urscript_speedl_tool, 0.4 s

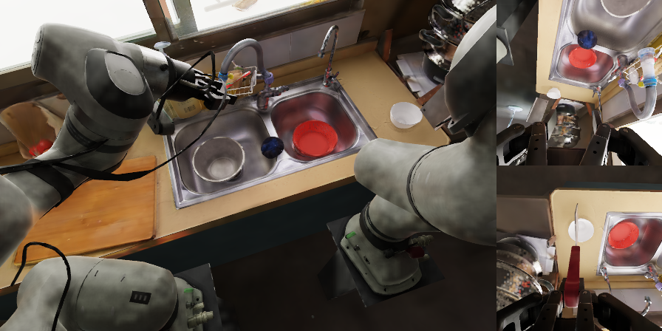R 532 467 574, -19 89 42, -95 -5 -32, 18. L -97 448 459, 57 71 42, -60 0 80, 54. Camera 831, -8 86 50, 100 9 0

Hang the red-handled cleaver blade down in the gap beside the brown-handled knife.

speedl(in_tool([0.019, -0.104, 0.045, 0.08, -0.02, 0.02]), a=5) # right
rq_move(255) # right
speedl(in_tool([0.000, 0.000, 0.000, 0.00, 0.00, 0.00]), a=5) # left
rq_move(98) # left
